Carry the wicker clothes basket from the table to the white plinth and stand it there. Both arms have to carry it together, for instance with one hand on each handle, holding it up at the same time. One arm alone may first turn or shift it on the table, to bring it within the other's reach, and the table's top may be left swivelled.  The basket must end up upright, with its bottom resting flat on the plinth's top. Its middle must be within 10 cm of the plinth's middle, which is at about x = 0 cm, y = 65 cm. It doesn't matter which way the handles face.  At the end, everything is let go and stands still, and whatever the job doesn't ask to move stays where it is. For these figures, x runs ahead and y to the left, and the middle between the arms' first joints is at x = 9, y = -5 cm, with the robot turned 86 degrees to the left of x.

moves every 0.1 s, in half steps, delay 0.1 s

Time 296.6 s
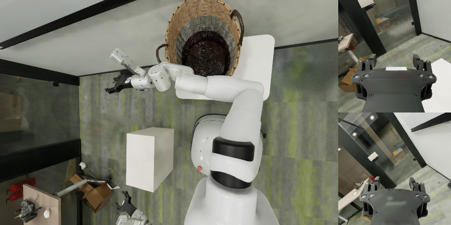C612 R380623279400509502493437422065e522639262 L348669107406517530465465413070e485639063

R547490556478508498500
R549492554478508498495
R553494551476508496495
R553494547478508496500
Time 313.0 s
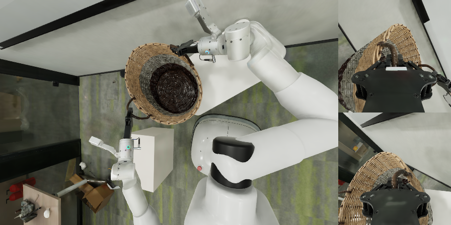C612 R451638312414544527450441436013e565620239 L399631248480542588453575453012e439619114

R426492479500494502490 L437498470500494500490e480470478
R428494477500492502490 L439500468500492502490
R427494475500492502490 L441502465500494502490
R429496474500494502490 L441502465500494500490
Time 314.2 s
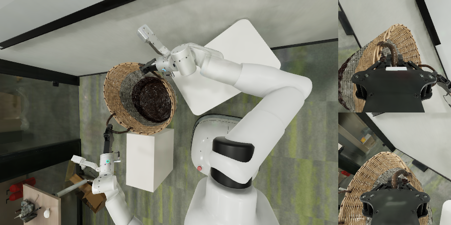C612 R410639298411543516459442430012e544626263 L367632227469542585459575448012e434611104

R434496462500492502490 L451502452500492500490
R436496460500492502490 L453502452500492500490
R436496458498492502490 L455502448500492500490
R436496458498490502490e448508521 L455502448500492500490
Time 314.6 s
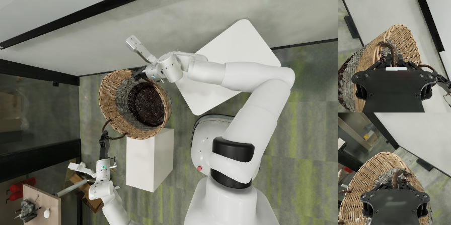C612 R398640290411544512462442428012e535627269 L358634218465542583462575446012e433610100

R438496458500490504490e446508519 L457502448500492500490
R436496456500492504490 L459504446500492500490
R440498455500492502490 L461504445500492500490
R439496453500492502490 L461504445500492500490
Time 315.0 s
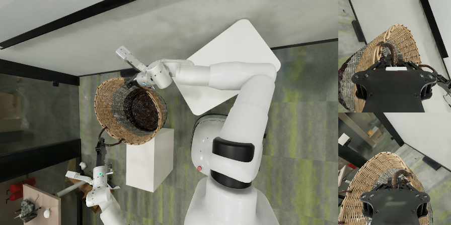C612 R386641282410543506467441427012e525628273 L350635207460543581465575444012e434609095

R439496451500492502490 L463504443500492502490
R441496451500490502490 L465504443500492502490
R443496451500490502490 L467506443502492500490
R443498449500492502490 L466508441502492500490
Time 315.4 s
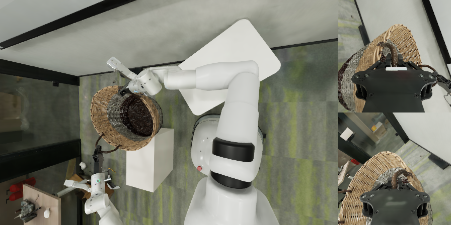C612 R375643273410544501471441425012e514628275 L343636196455542579468574442012e434609091

R445498449500492504490 L469506443500492500490
R447498449500492504490 L470506441500492500490
R447496445500492502490 L470508437500492500490
R449496445500492502490 L470508439502492500490
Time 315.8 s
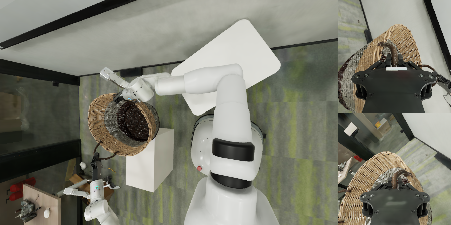C612 R365644263410543496475441423012e504630274 L337638185451542576471574440012e435609086

R451496444498492502490 L474508438500492500490
R450498440498492502490 L476508434500492498490
R450498440498492502490 L476508434500492498490
R454498440500492504490 L478508434502492500490e512512479
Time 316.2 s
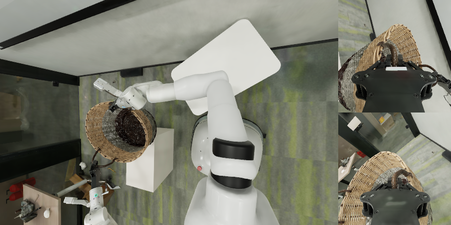C612 R356646252411544491479441422012e494633270 L332639172447543574474574438012e437609081

R454496438500492504490 L480510432502492500490e514512479
R458498438498492502490 L482510433502490500490
R460498435498492502490 L482508431500490500490
R460496433498492502490 L483508429500492500490
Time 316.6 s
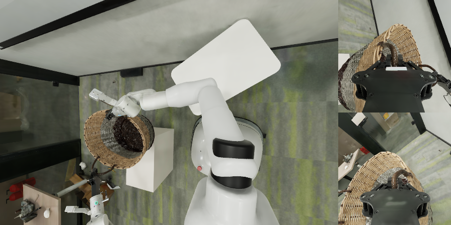C612 R348648240411544487483441421012e484635265 L328641160443542571478575437012e439610076

R461496431498492502490 L485506429500492500490
R463496431500492502490 L489508429502492500490
R465496431500492502490 L491508427502492500490
R467496431498492502490 L491506428500492500490
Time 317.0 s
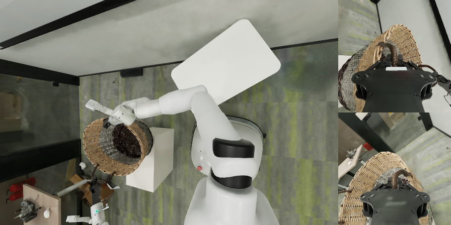C612 R341650227412544482487441420012e476636258 L326643146439542567481575436012e442610071

R471496430498492502490 L493506430500492500490
R473494428500492504490 L495506426502492500490
R473494428500492504490 L497506426502492500490
R475496426498492502490 L499506426500492498490
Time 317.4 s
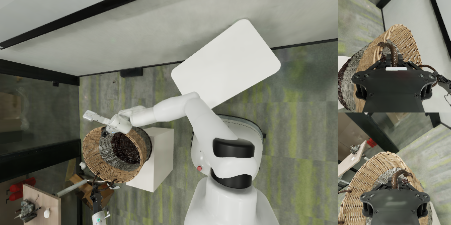C612 R336651214413544478492442419012e470636252 L325645132436542564484575435012e445610065

R477494424498492502490 L501506424500492498490
R479492426498492502490 L501504426502492500490e522506478
R481494425498492502490 L503506425502492500490e522508478
R483494423498492504490 L505506423502492500490
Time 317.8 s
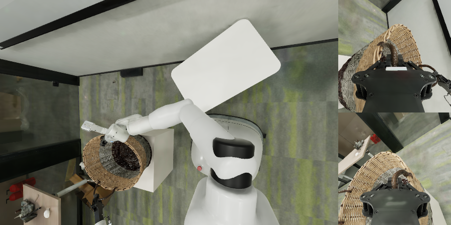C612 R332653200414544473495441419012e464636245 L325646118433543561488575435012e449610060

R485496423498492504490 L505506425500494500490
R485498425500494502490 L505510425500494500490
R487502423500494502490 L507516423500492500490
R489502425498492502490 L507516427500492500490
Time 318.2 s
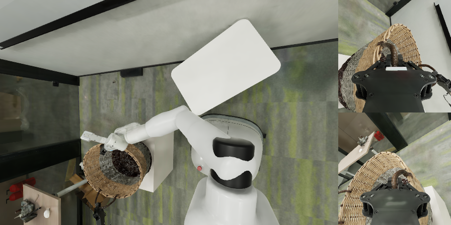C612 R329655186415543469499441419012e460636238 L327648103431542558490575434012e453610056

R492498455 L504510457
R493502467 L501516468
R493510467 L501524468
R495516464500498502490 L503530468502496498490
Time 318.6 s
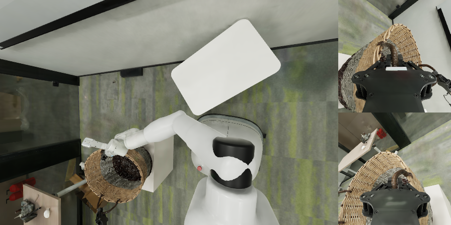C612 R328658178416543467502441419012e458635233 L327651095429542557491575434012e455609054

R495512472 L504526474
R496500482 L501514484
R497500490 L499512492
R495502494e495492507 L500516496
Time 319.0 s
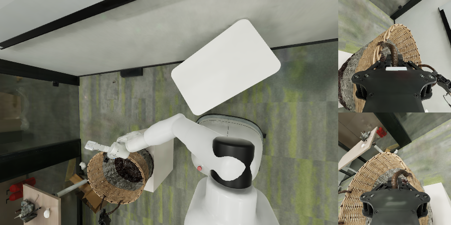C612 R328662174416543467502441419012e457635230 L328655091429542556493575434012e455610054

R497506492e493492507 L499518494
R497504494 L500518496
R497504494 L500516498
R497504494 L500516498
